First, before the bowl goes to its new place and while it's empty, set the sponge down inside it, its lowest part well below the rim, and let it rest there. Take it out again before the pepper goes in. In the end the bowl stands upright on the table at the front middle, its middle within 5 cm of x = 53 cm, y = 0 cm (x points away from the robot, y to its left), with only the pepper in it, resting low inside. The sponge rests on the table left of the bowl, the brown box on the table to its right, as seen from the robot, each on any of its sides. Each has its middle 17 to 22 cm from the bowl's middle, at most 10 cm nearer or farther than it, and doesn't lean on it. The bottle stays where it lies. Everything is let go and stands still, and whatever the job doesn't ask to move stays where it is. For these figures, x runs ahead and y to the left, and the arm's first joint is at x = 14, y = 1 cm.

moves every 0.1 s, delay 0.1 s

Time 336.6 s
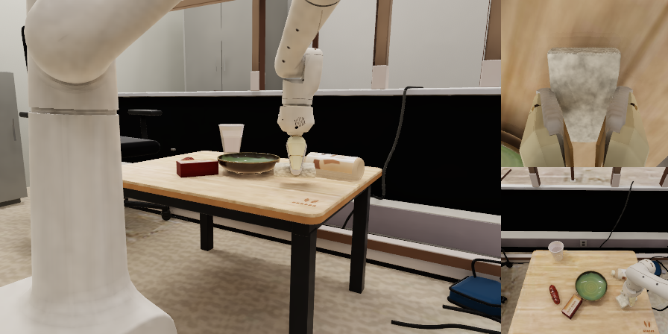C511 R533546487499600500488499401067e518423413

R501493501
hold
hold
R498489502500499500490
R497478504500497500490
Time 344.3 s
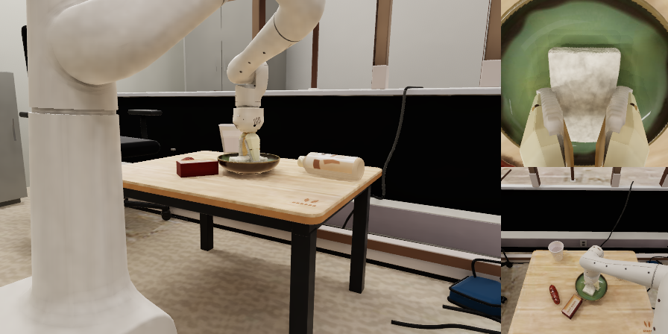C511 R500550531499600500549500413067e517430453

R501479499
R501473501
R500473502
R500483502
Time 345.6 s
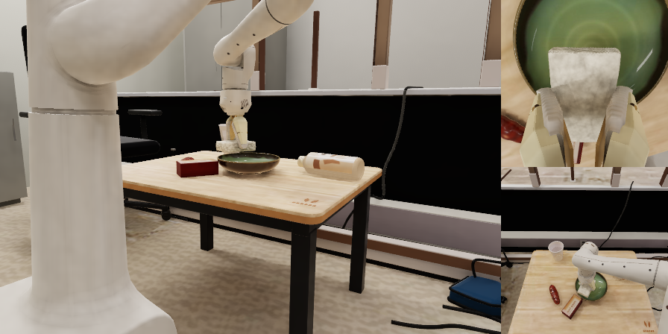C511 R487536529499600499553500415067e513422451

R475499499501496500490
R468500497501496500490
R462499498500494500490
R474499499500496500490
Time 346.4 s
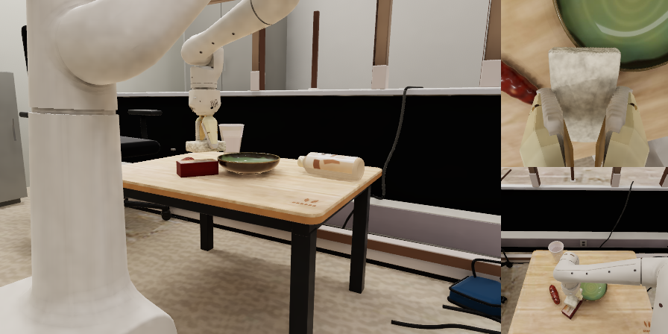C511 R463536526500600500562500422067e508421459

R474500498500496500490
R468500497500495500490
R461500497500494500490
R474500498500496500490
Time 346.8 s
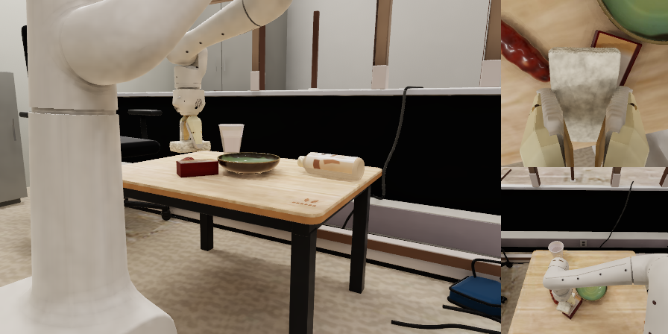C511 R454536525500600500565500424067e506420463

R474500498500496500490
R468500496500495500490
R461500496500494500490
R474501497500496500490
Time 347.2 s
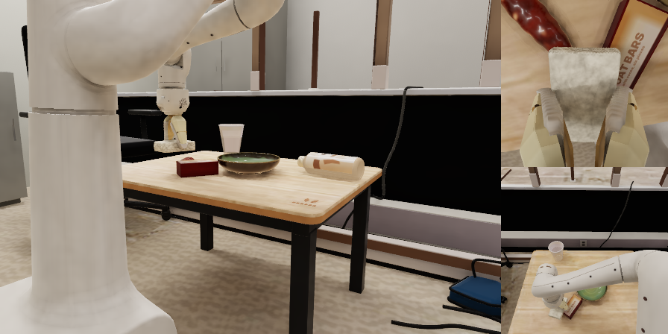C511 R442536524500600500569500428067e503421470

R476509497500495500490
R472517497500495500490
R468519496500494500490
R480511497500496500490
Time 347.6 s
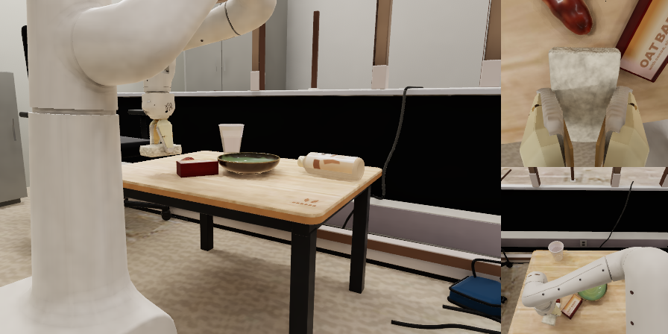C511 R431540523500600500573500432067e499423478

R490514498
R496518500
R498520498
R499516498
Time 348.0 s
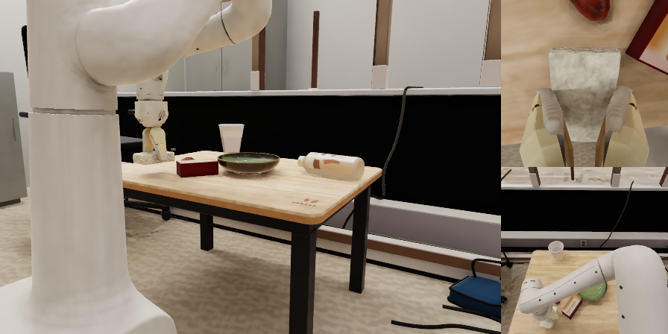C511 R427547522500600500575500434067e497427484

R499513499
R500510499
R500509499
R500508499
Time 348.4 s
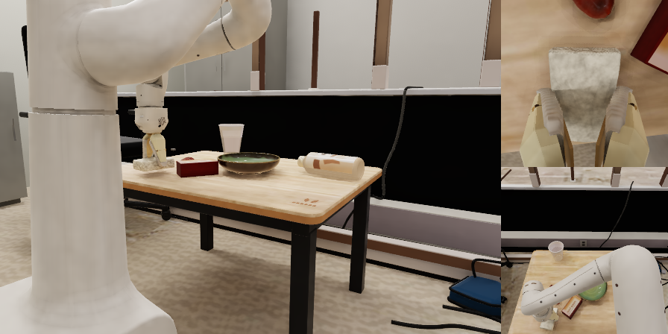C511 R427550522500600500575500434067e497429486

R499507499
R500507499
R500507499
R500507499
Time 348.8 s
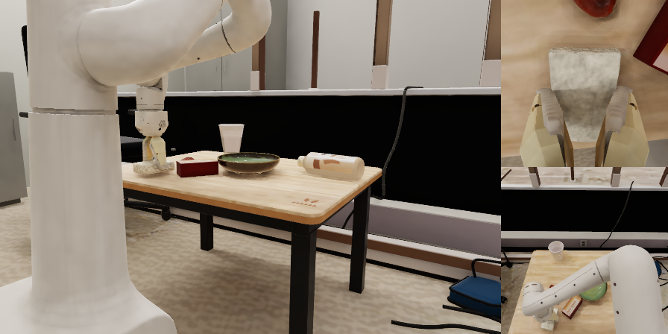C511 R427552522500600500575500434067e497431487

R500505500500499500522
R500503500500499500522
R500502499500499500517
R500501499
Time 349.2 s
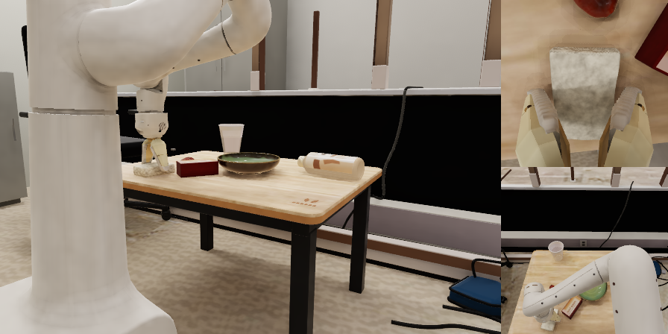C511 R427554522500600500575500434086e497432488

hold
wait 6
R500490500
R500481500
R503466501500504500500
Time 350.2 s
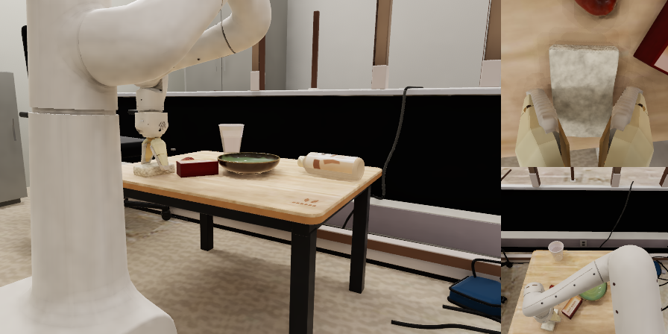C511 R427551521500600500576500435087e497429485

R506456502500507500500
R519465502501509500509
R531479500501511500509
R532488498500511500500
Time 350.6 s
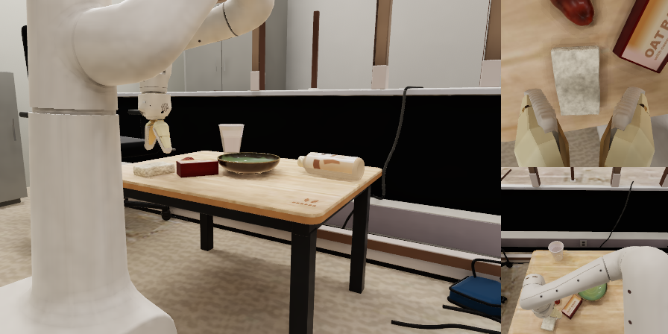C511 R432539521500600499569500428093e499422477

R532494499501511500507
R535499498501512500506
R536501498500512500500
R531501498500511500500
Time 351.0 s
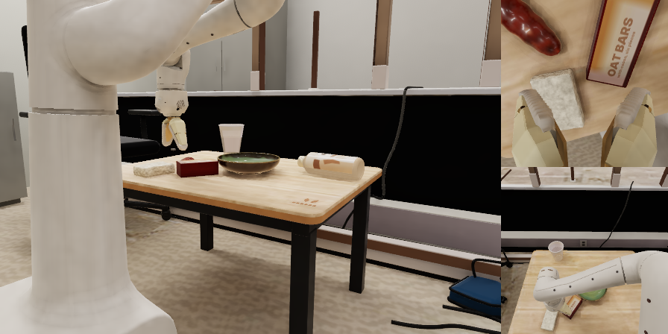C511 R447537521500600500556500417101e504420465

R525500499500509500500
R521500499500507500500
R517500499500505500500
R513499499500505500500
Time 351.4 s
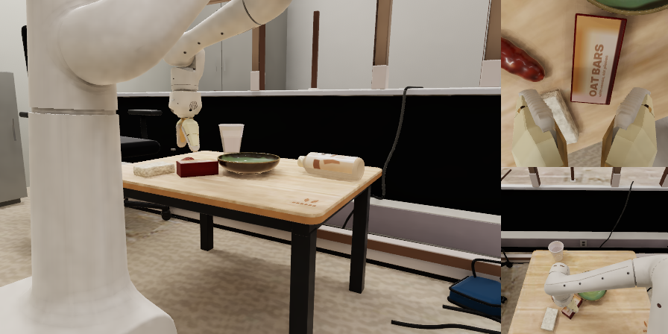C511 R454538520500600500549500413101e507420460

R508499500500503500500
R507499500500503500500
R508499500
R508499500500503500500
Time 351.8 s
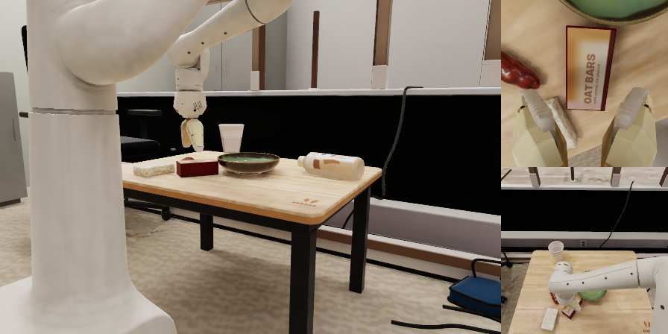C511 R458538520500600500545500411101e508419458

R507499500
R506499500500503500500
R506499500
R506499500500502500500
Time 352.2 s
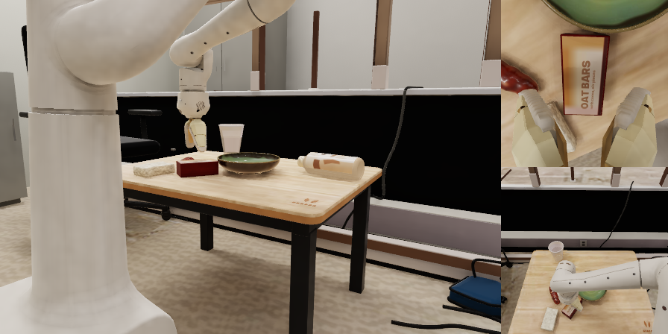C511 R460538520500600500543500410101e508419457

R504499500
R502499500
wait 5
R500511502
R500523503
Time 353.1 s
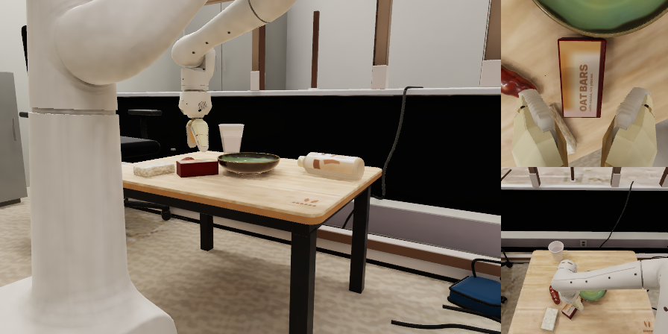C511 R462539520500600500542500409101e509420457

R498529501
R497529499
R498523499500499501486
R498518498500499501486
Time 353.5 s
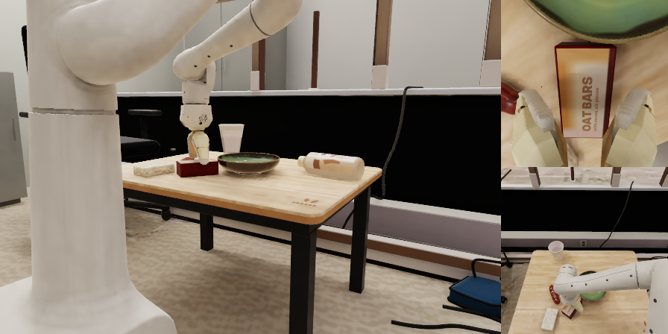C511 R462549521500600500542500409098e510425461

R499509498499500500460
R499504498499500500460
R499501500500499500460
R500501500500499500460
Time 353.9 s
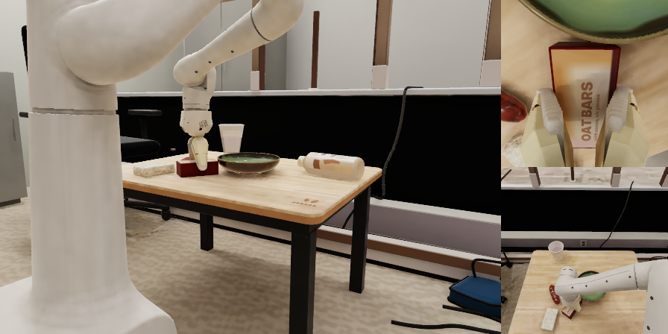C511 R461552520499600500542500409067e511427462

R500501500500500500460
R499501500500500500460
R499489500
R500477500
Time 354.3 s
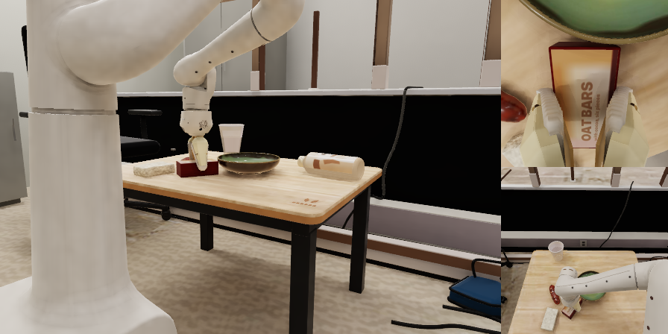C511 R461551520499600499542500409067e511426461

R500471501
R500471501
R500482501
R500493502
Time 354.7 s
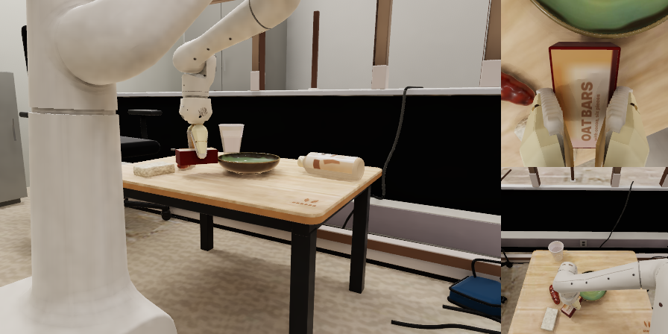C511 R461542520499600500542500409067e509422458

hold
hold
R502488498500499500490
R505477496500498500490
R517480489501497499490
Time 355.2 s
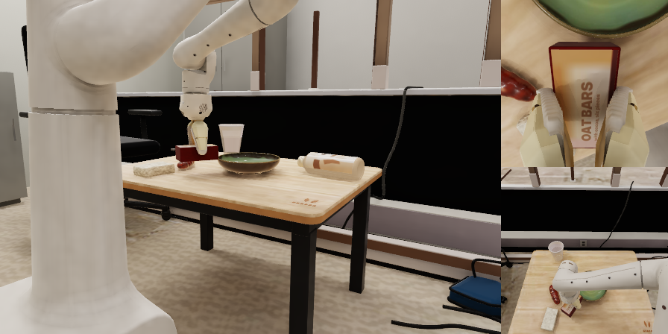C511 R462537519499600499544500410067e509419454

R526489482501496499490
R529494478500496500490
R529496478500496500490
R530499478500496500490
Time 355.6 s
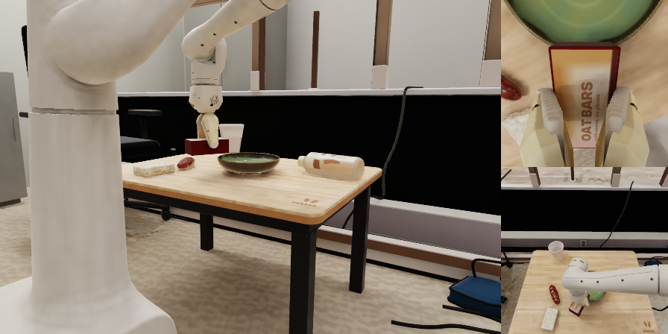C511 R473534512500600500550500414067e509415442

R531500477500497500490
R520500485
R520500484500498500490
R524500481500495500490
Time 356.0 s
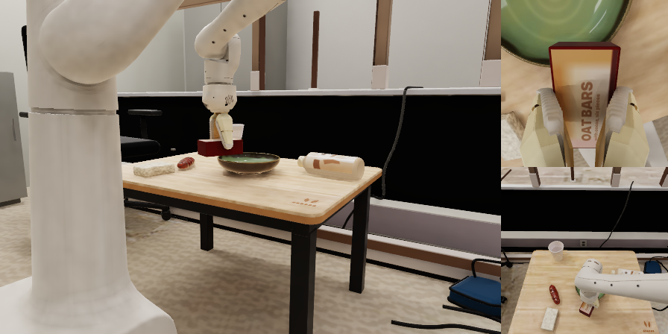C511 R482534506499600500555501417067e510413432

R531500476499497499490
R519500484
R519500484500498500490
R525500481500496500490
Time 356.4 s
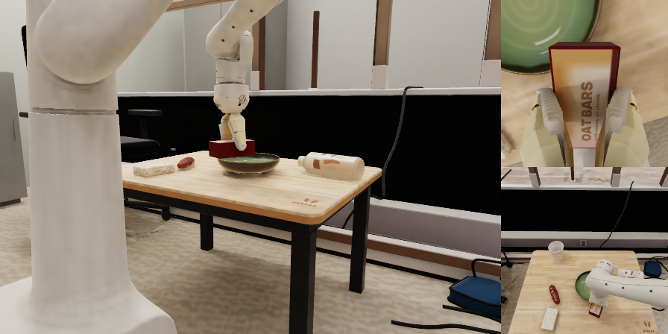C511 R491534499500600500560500420067e509412423

R532500476500497500490
R519500486
R520500485500499500490
R525499482500496500490
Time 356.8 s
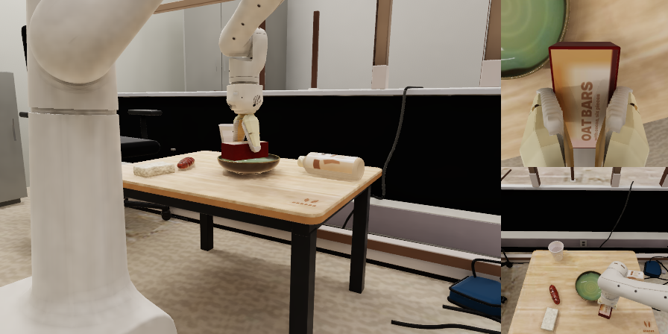C511 R499534492500600500563500422067e509411416

R531499476500497500490
R519499486
R517509487500498500490
R519518486500495500490
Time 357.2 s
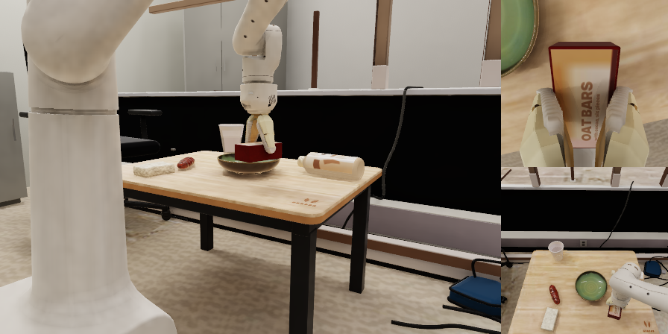C511 R509534485500600500567500426067e508411409

R521522483500497500490
R512513490
R505513495
R502516499
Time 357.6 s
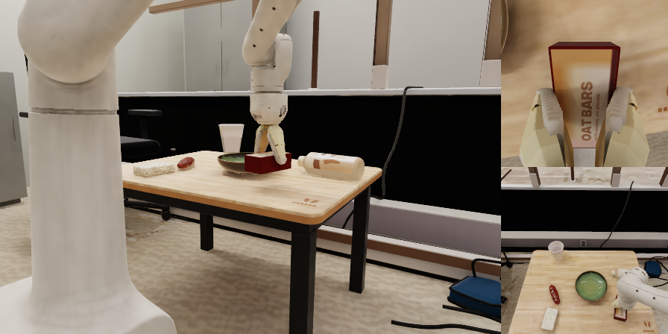C511 R515541481500600500570500429067e511414407

R500518499
R499515500
R499512499
R499509499
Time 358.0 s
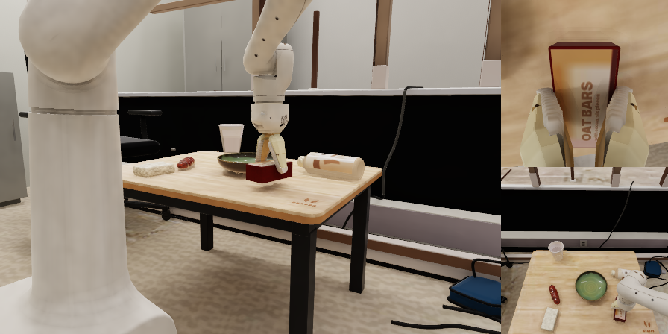C511 R515547481500600500570500429067e513417408

R499507499
R499506500
R499506500
R499507500
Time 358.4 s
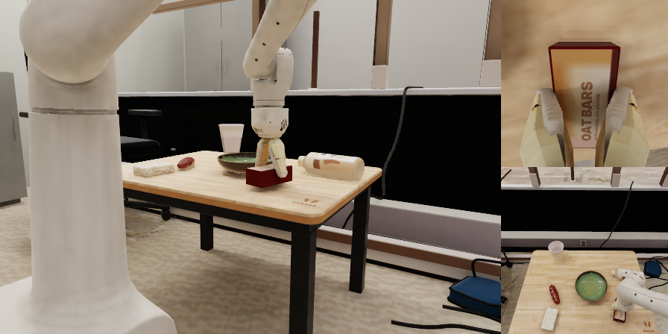C511 R515549481500600500570500429067e514418409

R500507500
R499506499
R499503500500499500522
R500501500500499500522
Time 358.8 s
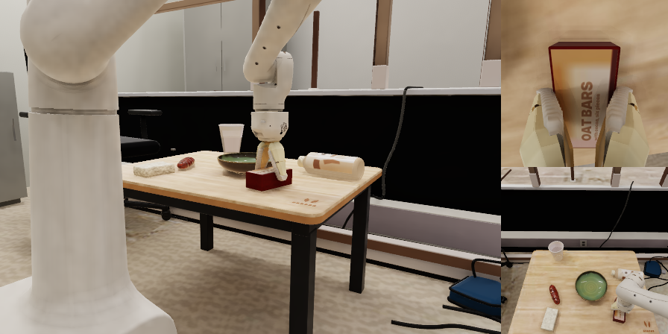C511 R515551481500600500570500429068e515420410

R500501500500499500518
hold
hold
hold
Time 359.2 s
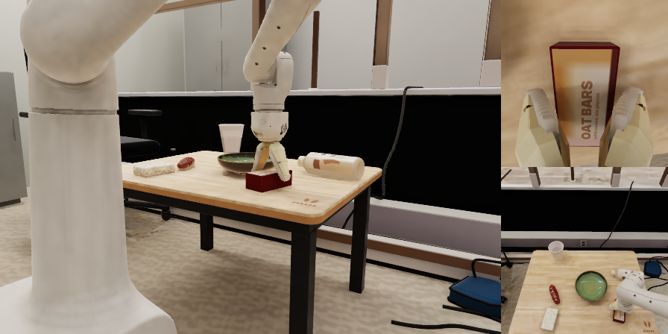C511 R515551481500600500571500429087e514419410

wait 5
R500488500
R500476500
R501458503502499502500
R502447505504498505500
R507458517507497507487
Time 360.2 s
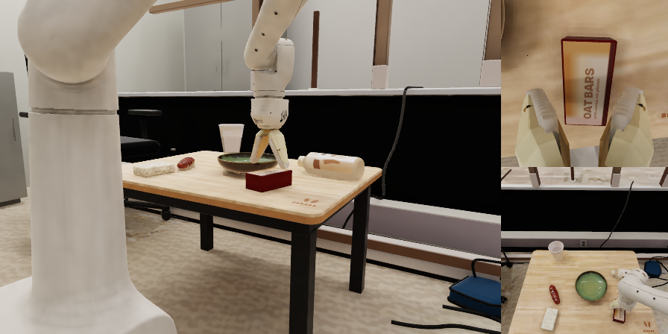C511 R514540481496600501573503431087e511415407

R509474528509496508487
R507485529508497509493
R507493530507496509488
R508500533507496510489
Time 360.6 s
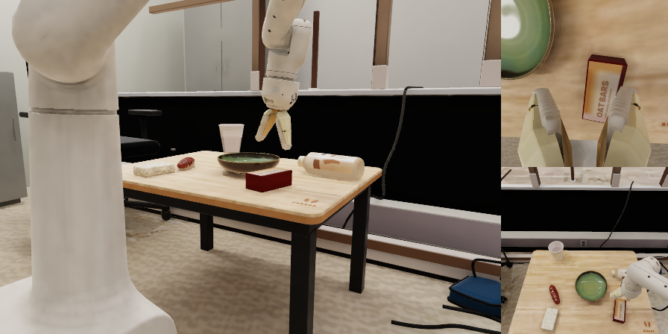C511 R517530491484598511576519438072e511416404

R508504534507496510494
R508507533507496509494
R507507529506496508494
R505507523505497507500
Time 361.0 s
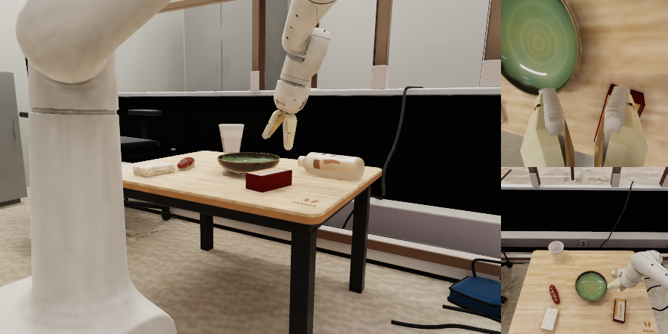C511 R521531505471594520576535446061e518425409

R504506519504498506500
R503504513502498505500
R502504511502498504500
R502504510502499503500
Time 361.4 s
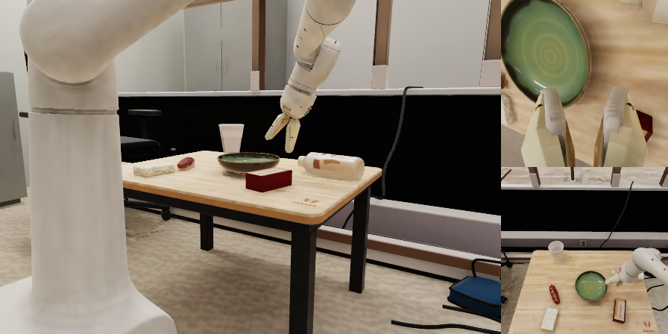C511 R522533512463590523575544451059e522432413

R502504507501499503500
R501502506501499502500
R501502505501500502500
R501501505501500502500
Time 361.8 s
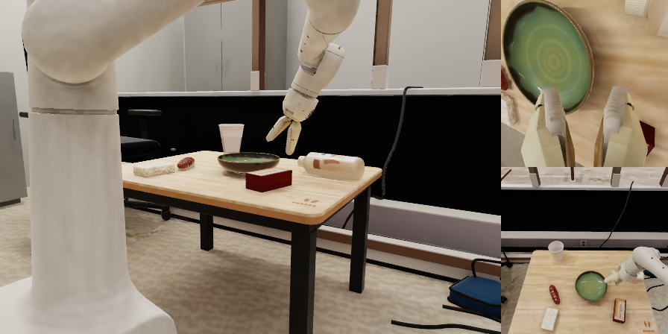C511 R523535515460588524575547453059e524436416

R501502505501499501500
R501502505501499501500
R501501504
hold
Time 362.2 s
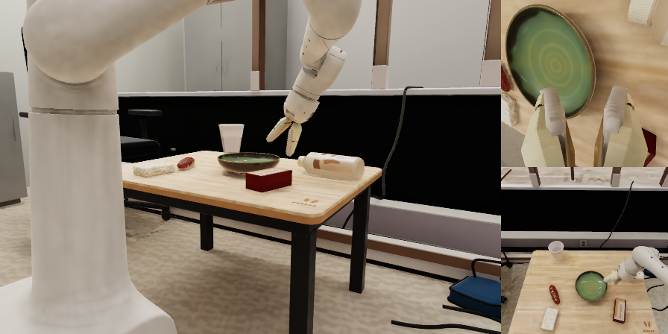C511 R523536517458587525574549455059e524438417

hold
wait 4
R500508501
R499517502
R495526504
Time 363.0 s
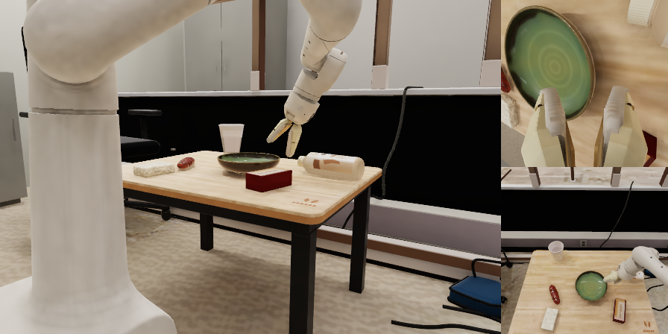C511 R523537517458587525574549454059e525439418

R491529506
R490525505
R491518504
R493513504
